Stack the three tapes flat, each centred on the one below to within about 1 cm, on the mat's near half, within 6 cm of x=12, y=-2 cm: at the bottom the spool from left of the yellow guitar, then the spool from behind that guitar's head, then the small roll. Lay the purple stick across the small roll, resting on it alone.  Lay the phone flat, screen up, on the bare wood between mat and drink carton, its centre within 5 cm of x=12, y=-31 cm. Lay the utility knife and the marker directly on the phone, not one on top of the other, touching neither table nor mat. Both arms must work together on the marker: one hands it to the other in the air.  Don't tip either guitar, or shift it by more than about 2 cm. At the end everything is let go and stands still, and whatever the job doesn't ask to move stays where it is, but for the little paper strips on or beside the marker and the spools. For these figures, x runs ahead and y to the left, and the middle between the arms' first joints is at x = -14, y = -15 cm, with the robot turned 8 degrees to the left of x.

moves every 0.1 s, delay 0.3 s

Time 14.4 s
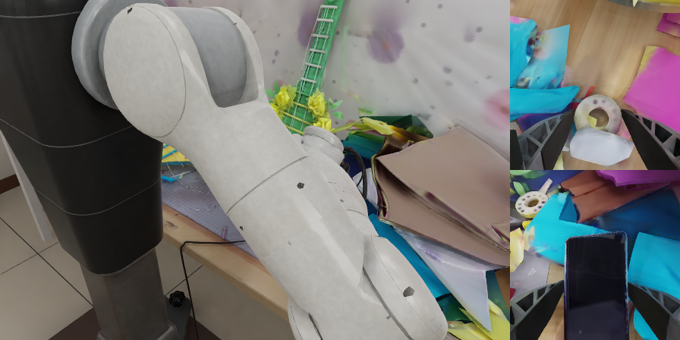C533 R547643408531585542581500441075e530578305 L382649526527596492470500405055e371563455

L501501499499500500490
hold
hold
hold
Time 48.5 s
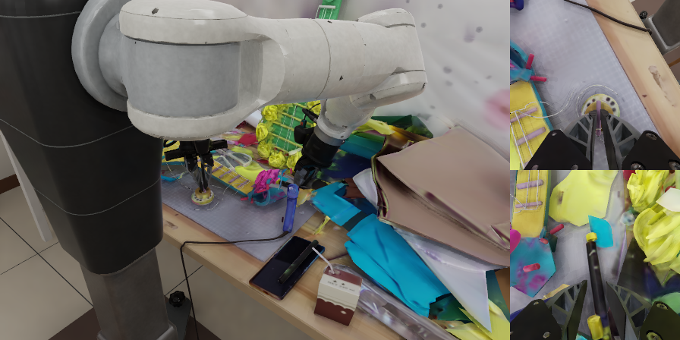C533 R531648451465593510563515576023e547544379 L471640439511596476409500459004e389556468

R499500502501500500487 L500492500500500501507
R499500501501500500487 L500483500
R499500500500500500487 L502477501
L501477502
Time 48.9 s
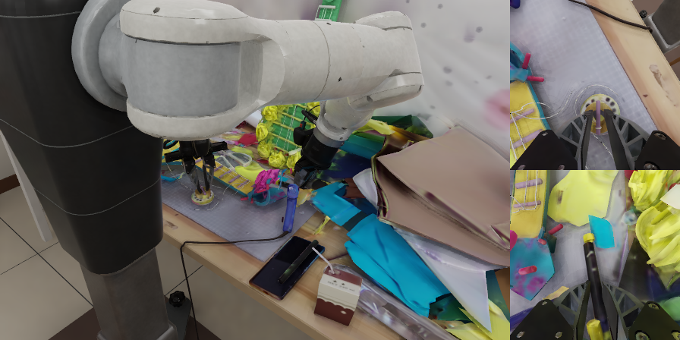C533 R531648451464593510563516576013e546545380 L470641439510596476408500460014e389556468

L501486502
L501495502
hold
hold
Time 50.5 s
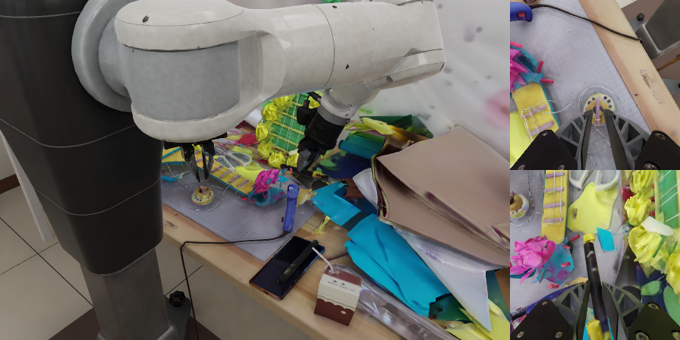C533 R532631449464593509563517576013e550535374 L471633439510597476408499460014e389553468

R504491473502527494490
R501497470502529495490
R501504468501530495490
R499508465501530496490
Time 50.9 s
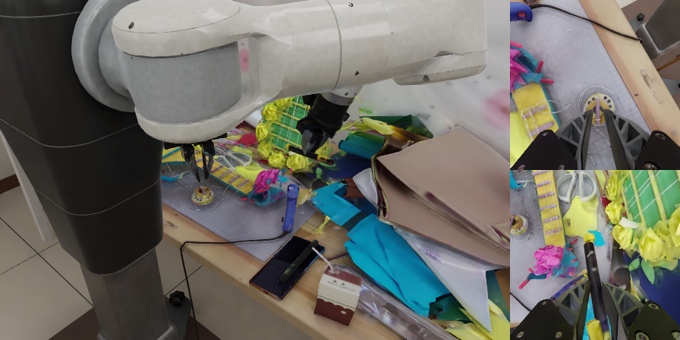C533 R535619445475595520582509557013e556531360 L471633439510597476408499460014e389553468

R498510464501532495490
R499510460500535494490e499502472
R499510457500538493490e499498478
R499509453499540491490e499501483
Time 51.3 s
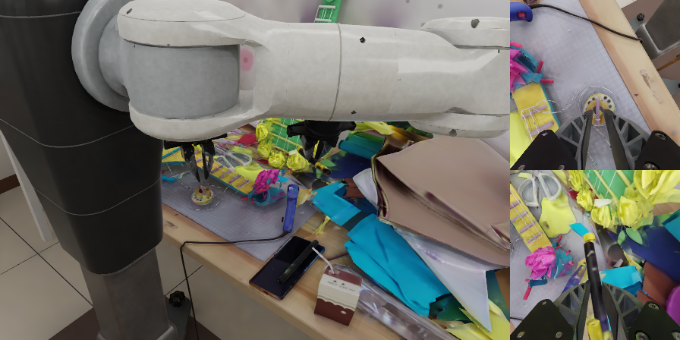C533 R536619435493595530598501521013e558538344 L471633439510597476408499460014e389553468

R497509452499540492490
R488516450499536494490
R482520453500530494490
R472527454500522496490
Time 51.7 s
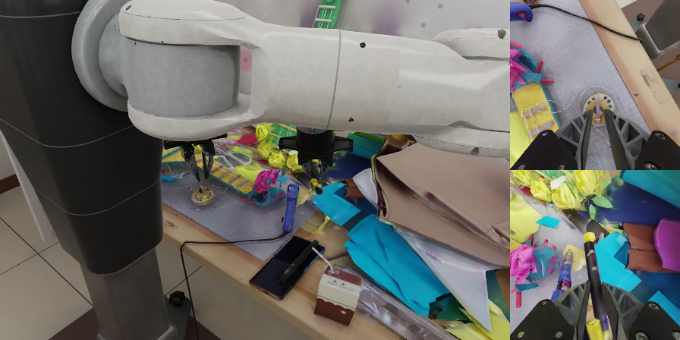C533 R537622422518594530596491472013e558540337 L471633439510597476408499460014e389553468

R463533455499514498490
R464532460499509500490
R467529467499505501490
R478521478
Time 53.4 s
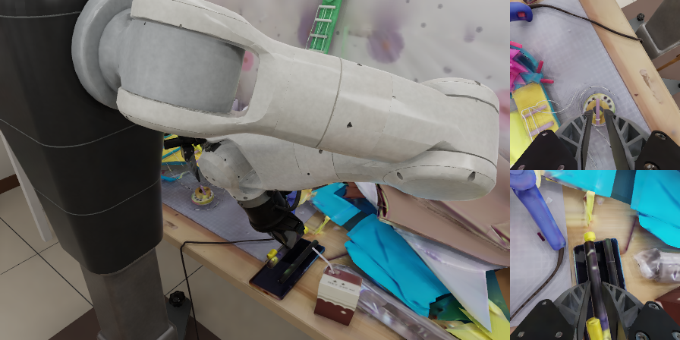C533 R520642391539591516570483430013e556555341 L471633439510597476408499460014e389553468

R499508499e501497512
R498505499e502494513
R501500504501500499514
R500500503501500499507
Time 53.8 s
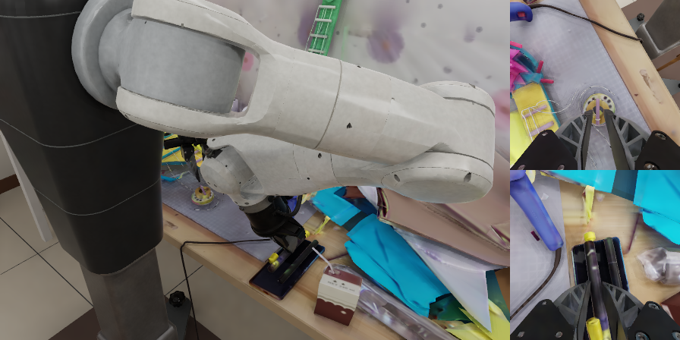C533 R520645390539591515569483429013e555555341 L471633439510597476408499460014e389553468

R502496502
R504492503e503487506
R510480509500499502500e506476499
R515470517500498503500
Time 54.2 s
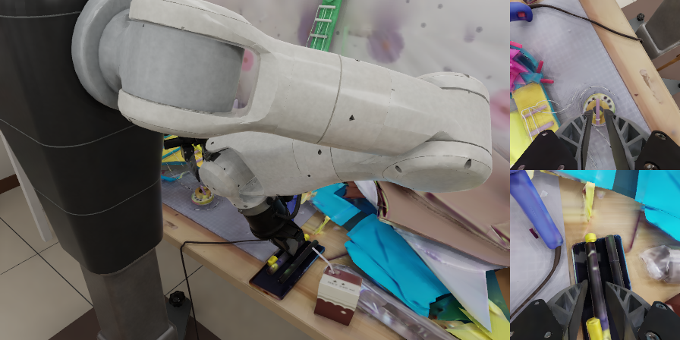C533 R520646391539591516569483429021e556553344 L471633439510597476408499460014e389553468

R520466518499497507500
R520468516498495512500
R519476512500497509500
R516484509501500505500
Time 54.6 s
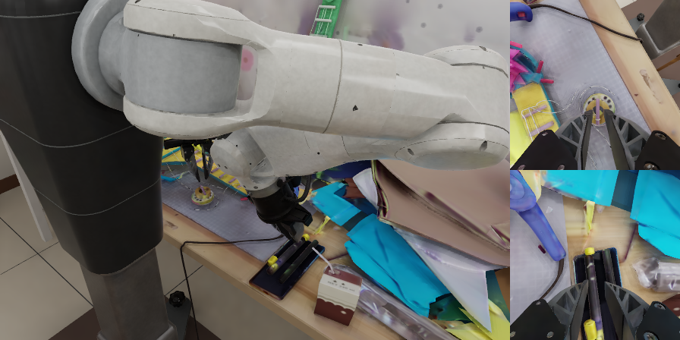C533 R523638394533593514572485432020e557546342 L471633439510597476408499460014e389553468

R506493503
R504497502
hold
hold
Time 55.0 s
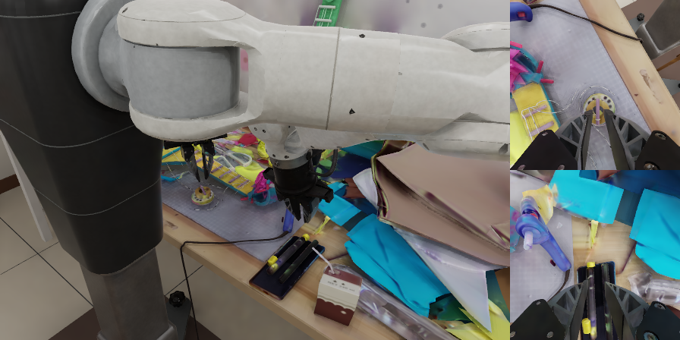C533 R527630398521597514577493436020e558538332 L471633439510597476408499460014e389553468

hold
hold
hold
hold
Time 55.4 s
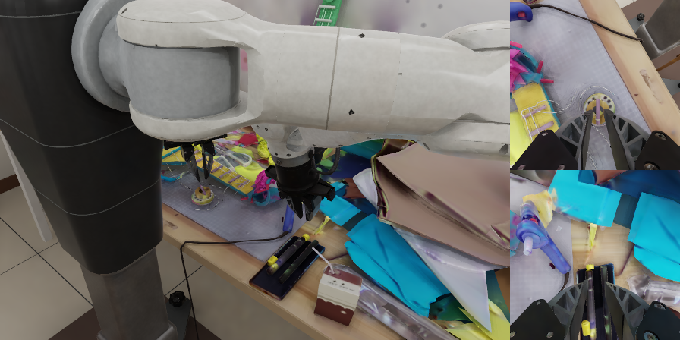C533 R528630398521597514576493436020e558538332 L471633439510597476408499460014e389553468

hold
hold
hold
hold
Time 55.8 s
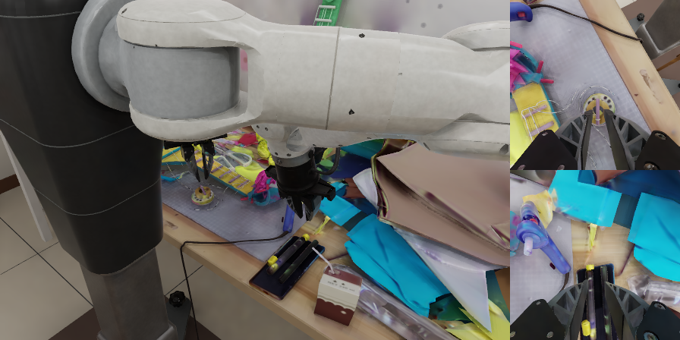C533 R528630398521597514576493436020e558538332 L471633439510597476408499460014e389553468

hold
hold
hold
hold
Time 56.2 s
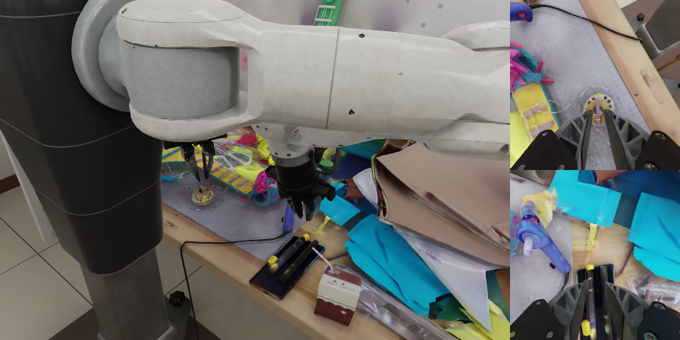C533 R528630398521597514576493436020e558538332 L471633439510597476408499460014e389553468

done
